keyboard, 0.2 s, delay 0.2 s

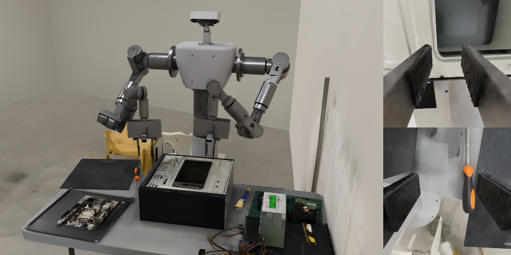R -232 790 1782, 0 100 -8, -100 0 -3, 57. L 87 743 1681, -4 100 1, -97 -4 22, 28. Camera 943, 0 34 94, 100 0 0

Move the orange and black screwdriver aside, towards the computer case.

R> a19 f28 w14 q1 x1 L> a31 f9 w17 l1
